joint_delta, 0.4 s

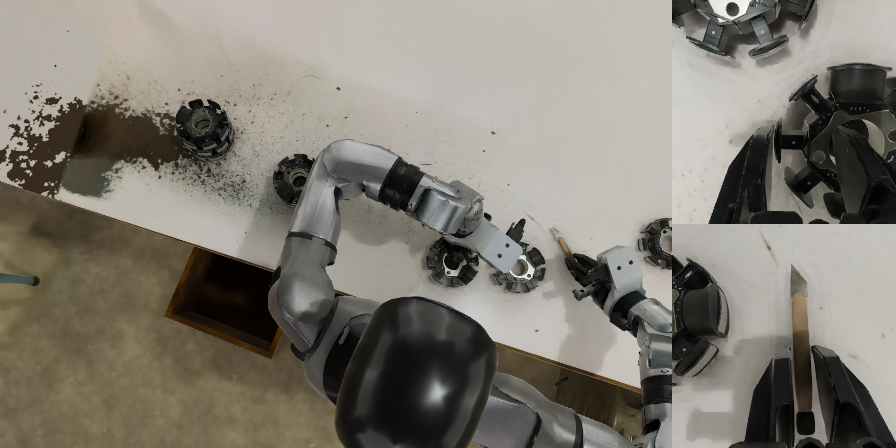R joints -29 -89 48 3 65 4 40, 273 -224 16, 43 57 -70, 78 -62 -3, 12. L joints -87 27 -68 -14 -49 71 -37, 207 -53 22, -11 -35 -93, -97 25 2, 32. Camera 19 85 818, 16 9 -98, 45 -89 -1

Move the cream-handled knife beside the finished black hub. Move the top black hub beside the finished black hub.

R511500504512491485495488 L496498489496485486520468
